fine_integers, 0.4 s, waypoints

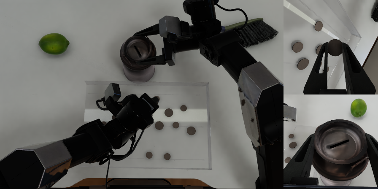R 409 16 154, -9 96 -25, 99 10 1, 70. L 288 -18 67, 55 -48 -68, 44 -52 73, 23. Camera 103 1 876, 25 1 -97, 0 -100 -1
40886,1558,15431,-13077,-14568,-10213,6961,28842,-1780,6664,22039,8656,4795,2275

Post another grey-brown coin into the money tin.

40896,1565,15438,-13071,-14562,-10208,5870,30647,2550,11807,18384,11161,1650,1196
